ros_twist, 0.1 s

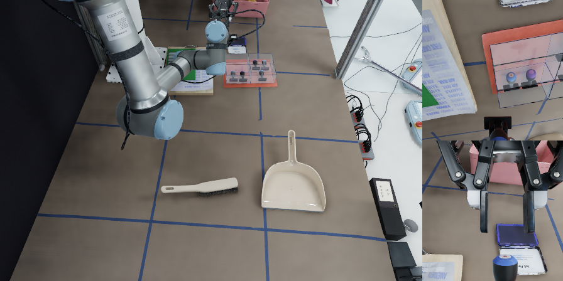R 416 18 156, 10 74 -66, 99 -1 14, 13. L 412 73 202, 7 -76 -65, 99 -2 14, 37. Camera 417 -1132 1000, -3 57 -82, 100 6 1

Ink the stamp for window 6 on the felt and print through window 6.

right_twist: {linear: {x: 0.014, y: -0.005, z: 0.005}, angular: {x: -0.01, y: 0.03, z: -0.05}}
right_gripper: {position: 0.000}
left_twist: {linear: {x: 0.000, y: 0.000, z: 0.000}, angular: {x: 0.00, y: 0.00, z: 0.00}}
left_gripper: {position: 0.038}
